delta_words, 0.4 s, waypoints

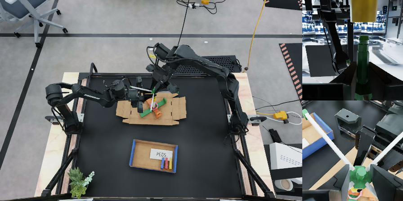R 13 789 423, -55 68 -49, -66 1 75, 24. L 14 827 423, 100 4 7, -7 -1 100, 12. Camera 1025, 0 91 42, 100 0 0

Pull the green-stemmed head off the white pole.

R up 12 tipleft 1 open 6 L tipaway 0 close 12
